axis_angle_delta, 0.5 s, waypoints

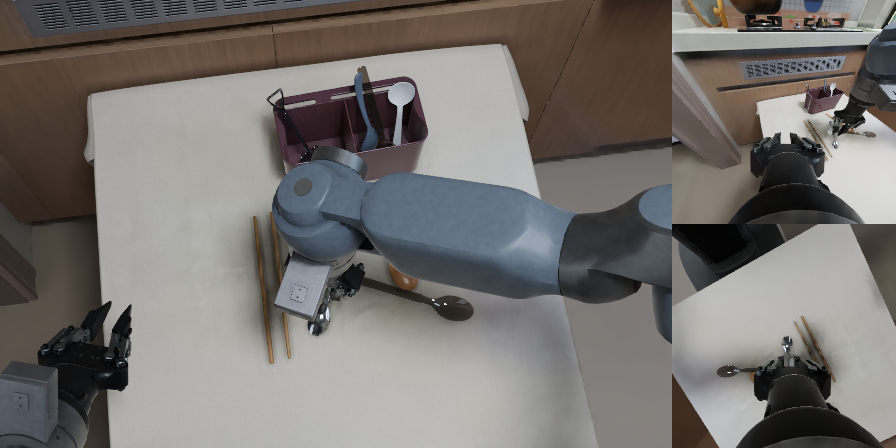R 423 29 39, 1 0 -100, 46 89 0, 20. L 397 264 176, 73 -23 -65, -30 -95 0, 22. Camera 106 60 1154, 34 -5 -94, -14 -99 0

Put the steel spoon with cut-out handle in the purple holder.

right position: -0.5 -0.1 -2.8; rotation: 0.01 0.43 -0.90 0.2; gripper: 2.1
left position: 0.0 0.0 0.0; gripper: 2.2
